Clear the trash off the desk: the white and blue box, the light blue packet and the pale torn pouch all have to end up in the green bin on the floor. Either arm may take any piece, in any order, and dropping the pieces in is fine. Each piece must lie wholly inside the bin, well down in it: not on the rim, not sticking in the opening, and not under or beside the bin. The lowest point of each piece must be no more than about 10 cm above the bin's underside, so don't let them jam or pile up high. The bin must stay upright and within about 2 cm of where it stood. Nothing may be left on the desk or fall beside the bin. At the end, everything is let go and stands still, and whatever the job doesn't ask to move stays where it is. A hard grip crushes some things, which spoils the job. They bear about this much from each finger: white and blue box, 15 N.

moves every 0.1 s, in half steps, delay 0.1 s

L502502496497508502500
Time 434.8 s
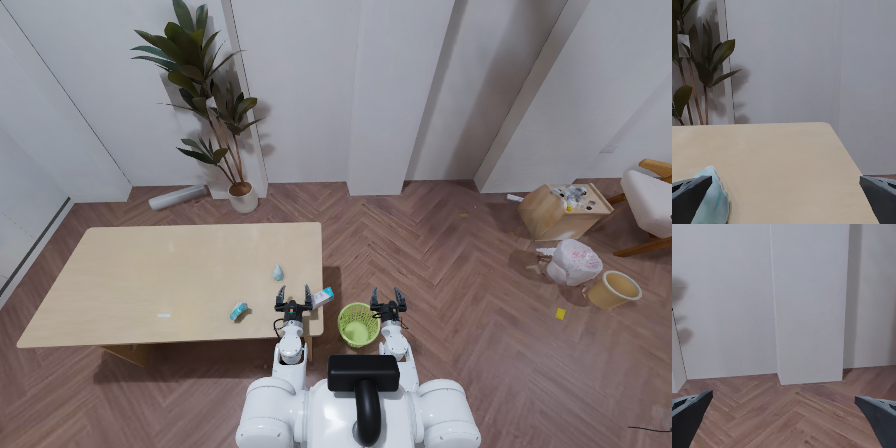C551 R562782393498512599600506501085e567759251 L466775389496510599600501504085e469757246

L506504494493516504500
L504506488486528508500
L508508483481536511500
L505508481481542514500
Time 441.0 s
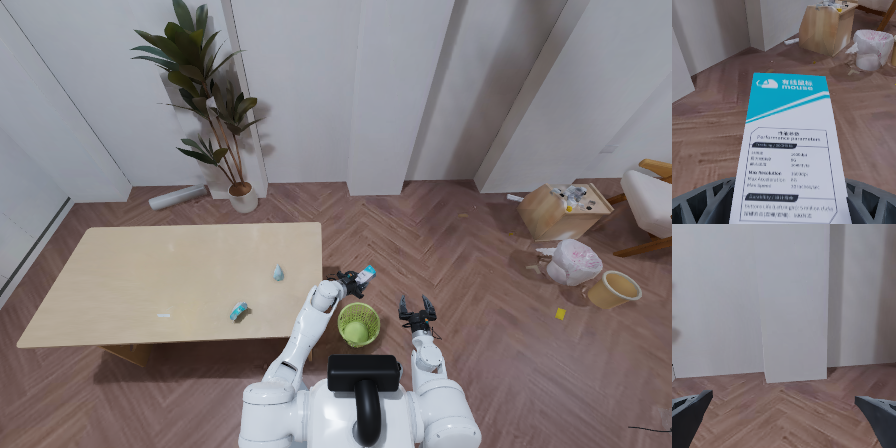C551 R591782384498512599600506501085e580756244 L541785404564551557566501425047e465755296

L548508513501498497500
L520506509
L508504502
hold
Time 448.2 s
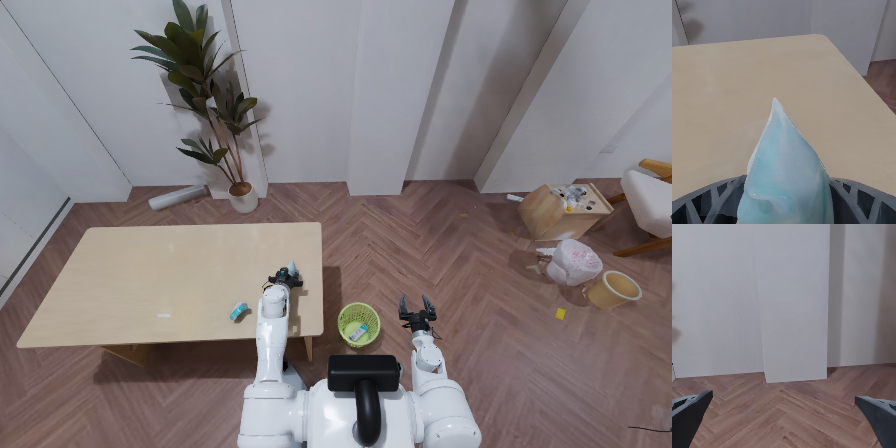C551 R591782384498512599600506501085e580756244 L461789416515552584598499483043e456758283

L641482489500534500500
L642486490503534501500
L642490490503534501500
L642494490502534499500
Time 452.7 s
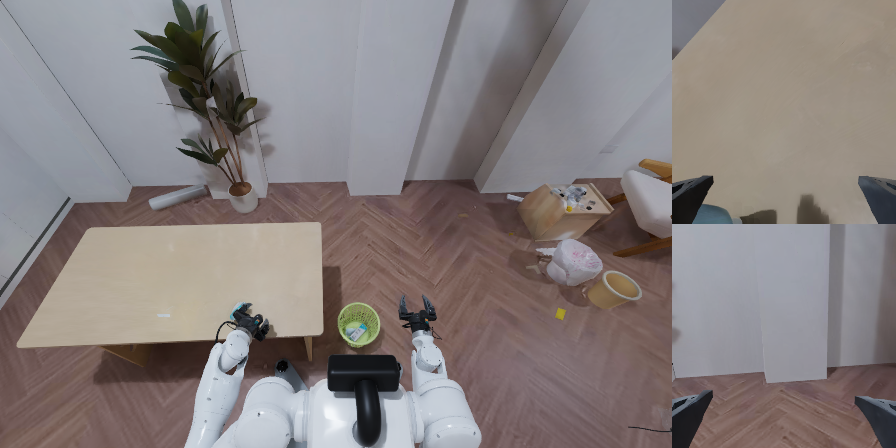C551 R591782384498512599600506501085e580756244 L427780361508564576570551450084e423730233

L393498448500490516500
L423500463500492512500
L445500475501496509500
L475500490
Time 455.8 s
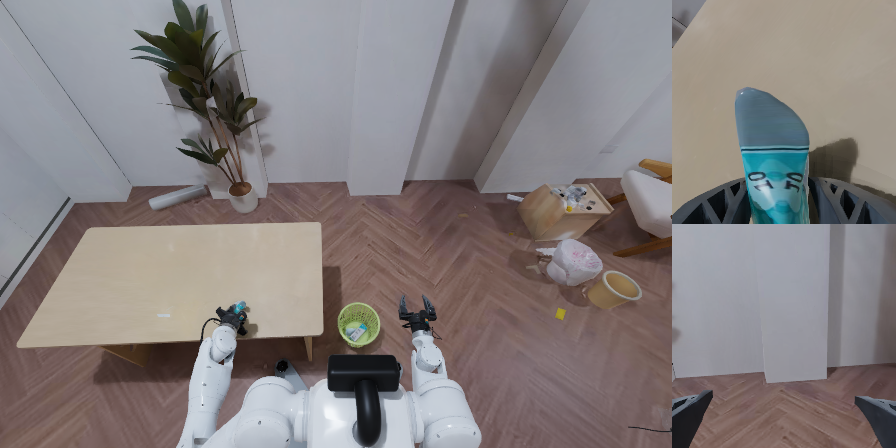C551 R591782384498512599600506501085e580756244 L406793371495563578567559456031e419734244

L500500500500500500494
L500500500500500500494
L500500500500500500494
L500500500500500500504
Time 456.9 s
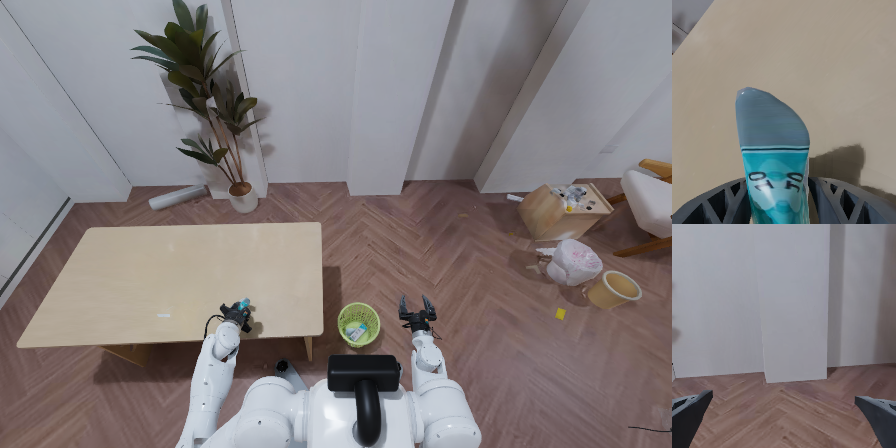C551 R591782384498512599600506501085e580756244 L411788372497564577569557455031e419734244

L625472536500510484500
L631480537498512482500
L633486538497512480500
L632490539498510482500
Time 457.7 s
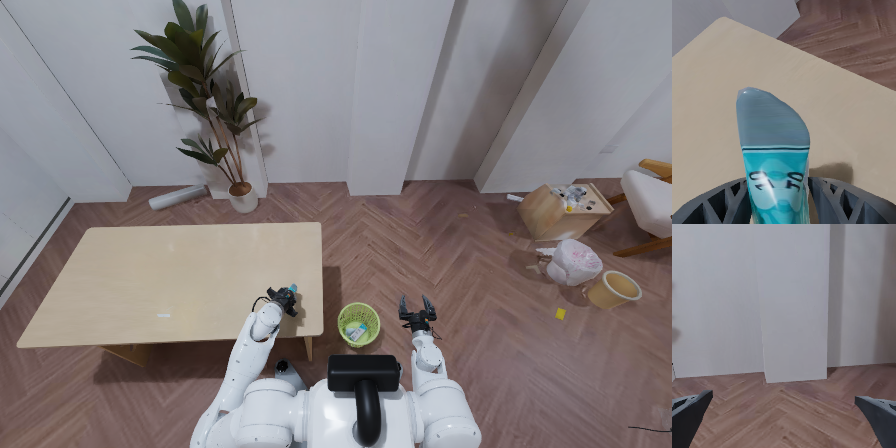C551 R591782384498512599600506501085e580756244 L464782386525564573574536443031e427747264

L628500537497510483500
L628502537497510483500
L629502538498510482500
L628506537497510480500
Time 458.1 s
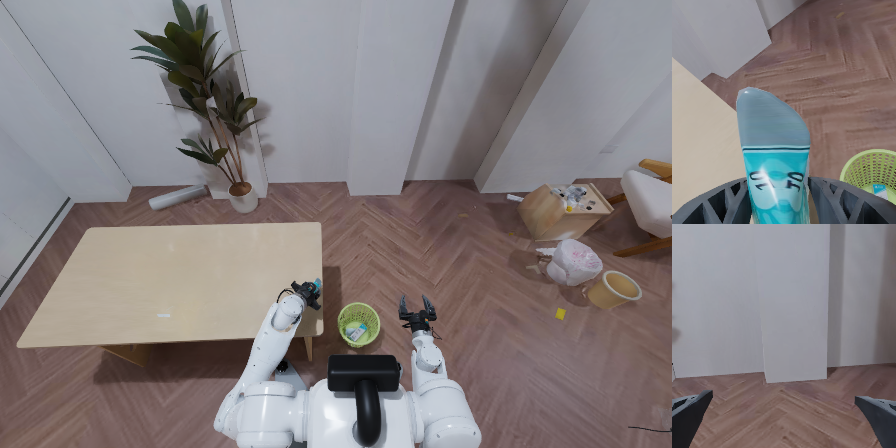C551 R591782384498512599600506501085e580756244 L490783393537562569574525438031e438753275

L630506536497510480500
L628506537497510483500
L630506536497510483500
L628506537496508482500
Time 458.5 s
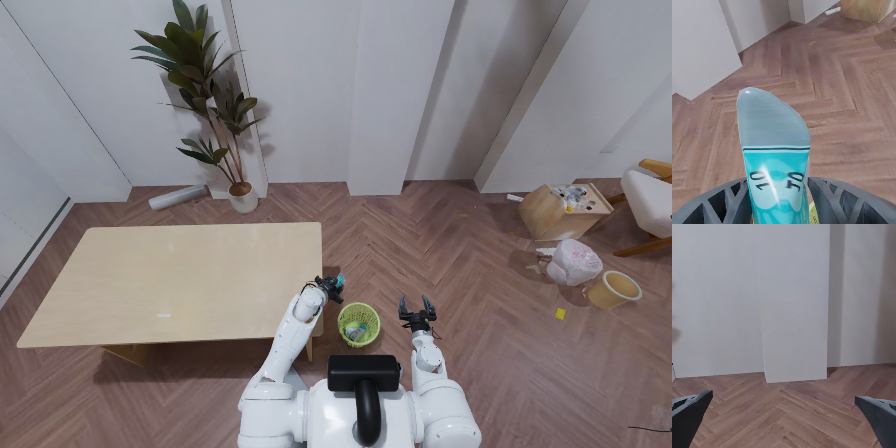C551 R591782384498512599600506501085e580756244 L516784400550558565572514432031e452756286

L629506534496508482500
L615506531497508483500
L603506526498508485500
L571504520498506489500
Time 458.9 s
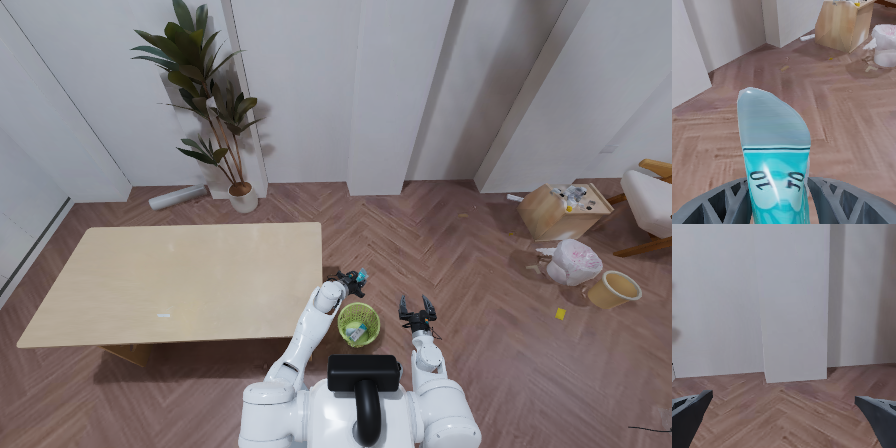C551 R591782384498512599600506501085e580756244 L538785405559553561570504428031e465756295

L551502514499504494500
L521502508
L510500501
L501498502
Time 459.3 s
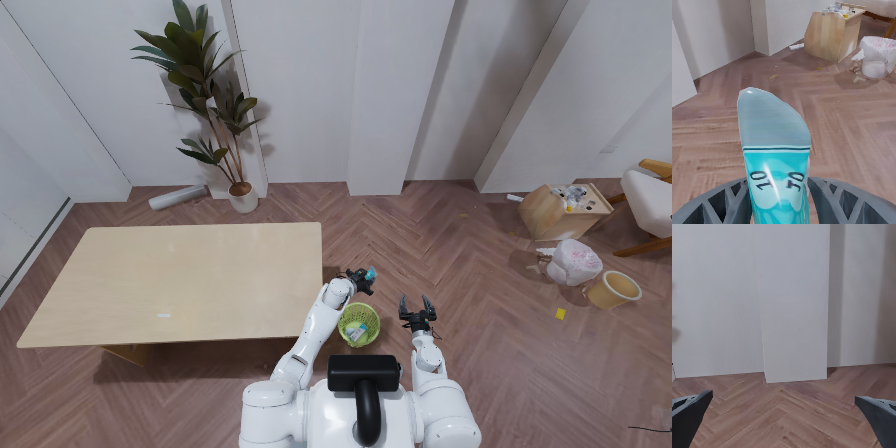C551 R591782384498512599600506501085e580756244 L548786408564550558568500426031e472754300

hold
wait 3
L502500499500500500530
L500500500500500500530
L500500500500500500520
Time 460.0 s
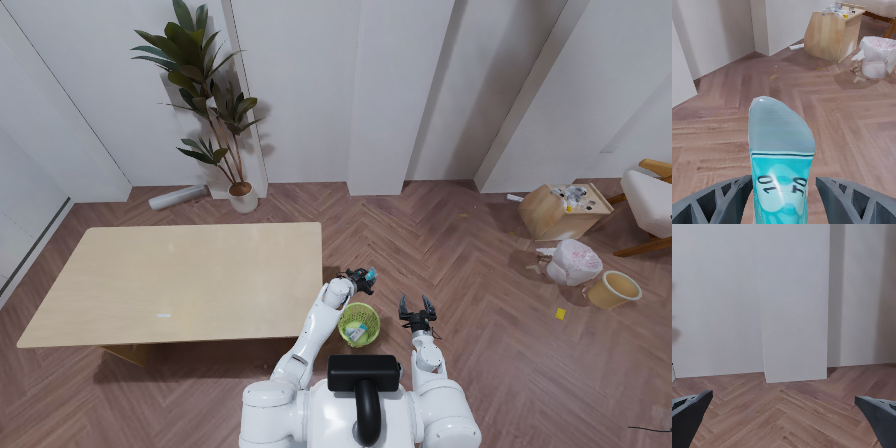C551 R591782384498512599600506501085e580756244 L549786409564550558568500426048e472754300

hold
hold
hold
hold
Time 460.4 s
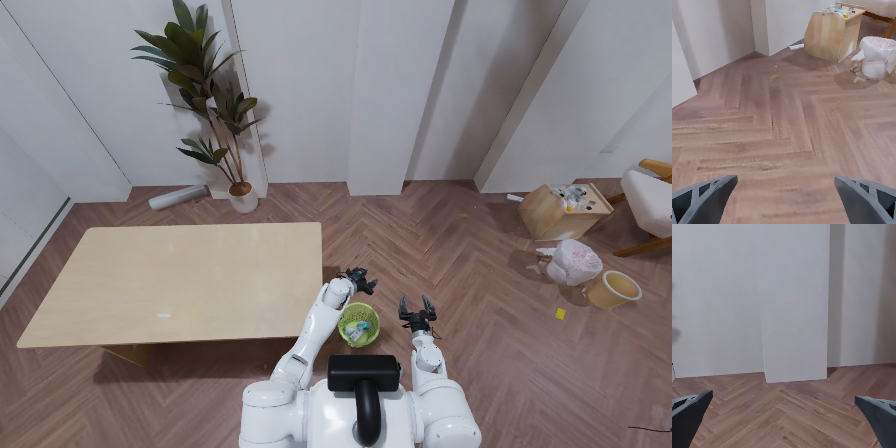C551 R591782384498512599600506501085e580756244 L549786409564550558568500426059e472754300

L477496489500500500526
L454494479500500500526
L412490463500500500515
L389484449
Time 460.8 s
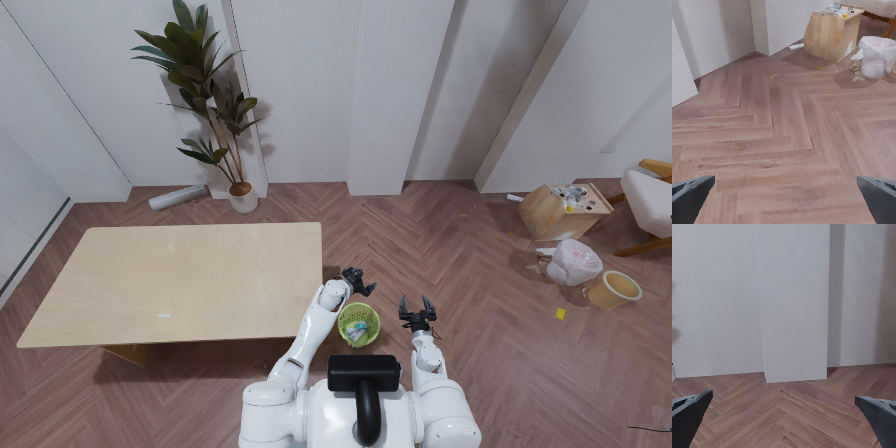C551 R591782384498512599600506501085e580756244 L543785405564550558567500426083e467755296

L380484447
L390484447
L418488461
L442494474
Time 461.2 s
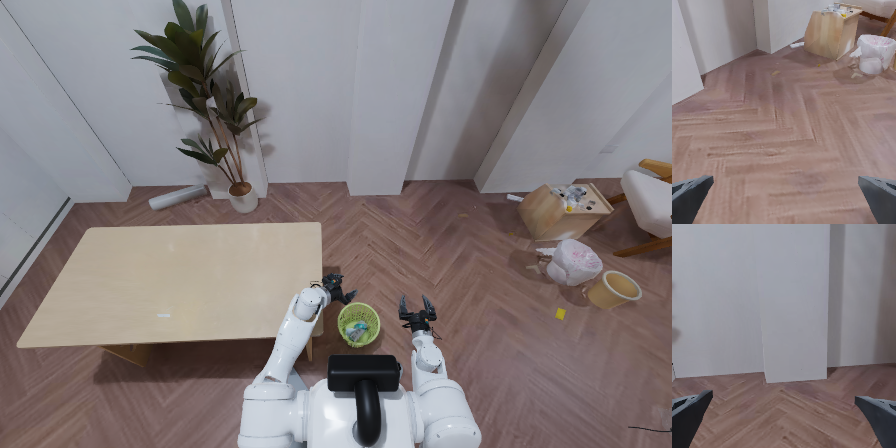C551 R591782384498512599600506501085e580756244 L521782395564550558567500426084e453757285

L474496488
L488500496
hold
hold
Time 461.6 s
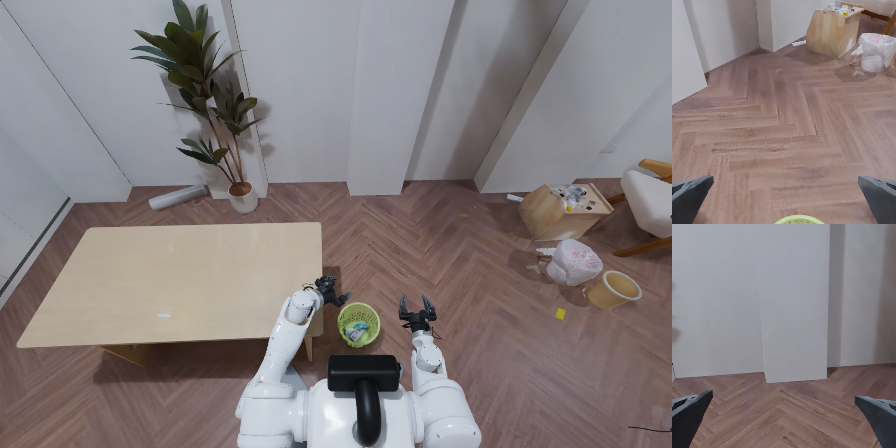C551 R591782384498512599600506501085e580756244 L516781393564550558567500426084e449757282

hold
hold
hold
hold
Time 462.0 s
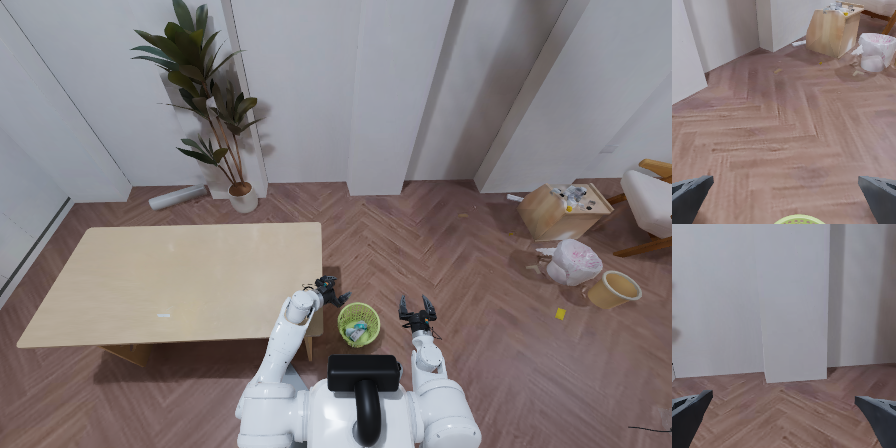C551 R591782384498512599600506501085e580756244 L516781393564550558567500426084e449757281

hold
hold
hold
hold
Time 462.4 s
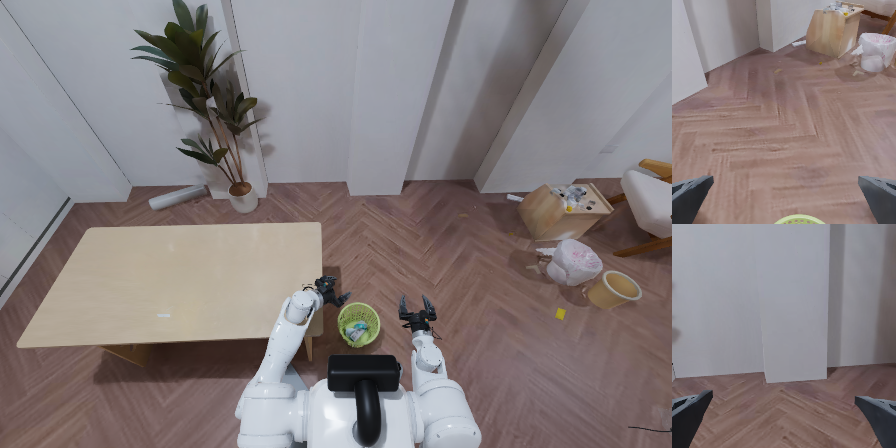C551 R591782384498512599600506501085e580756244 L516781393564550558567500426084e449757281

hold
hold
hold
hold
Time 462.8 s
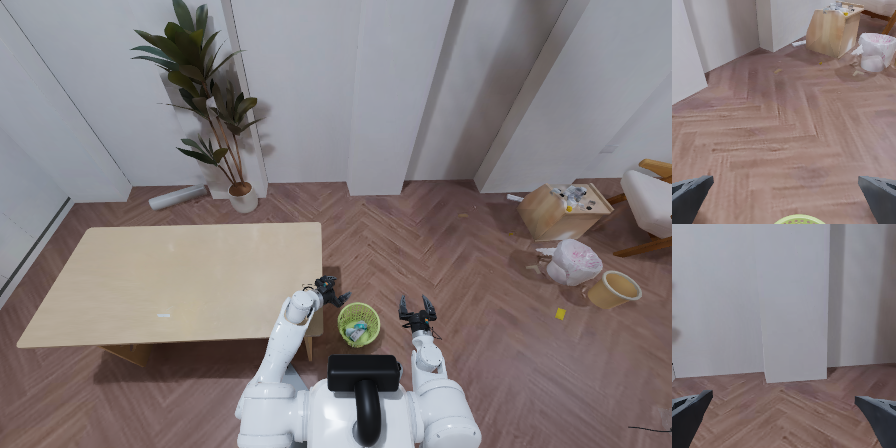C551 R591782384498512599600506501085e580756244 L516781393564550558567500426084e449757281

done
